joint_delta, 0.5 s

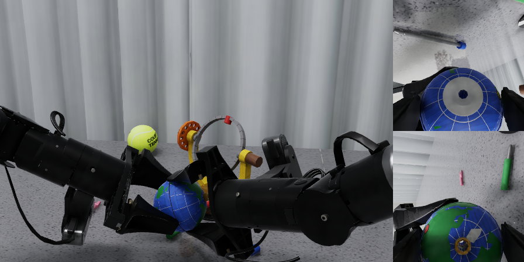R joints 51 76 -33 -7 -20 90, 254 1 98, 57 75 -33, -8 -35 -93, 72. L joints -23 82 -43 -80 45 -54, 254 26 92, 21 -85 -48, 96 10 24, 73. Camera -311 -83 391, 94 12 -32, 13 -99 0

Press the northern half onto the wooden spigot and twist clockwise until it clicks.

R505485470478582582460 L467475542414442605460
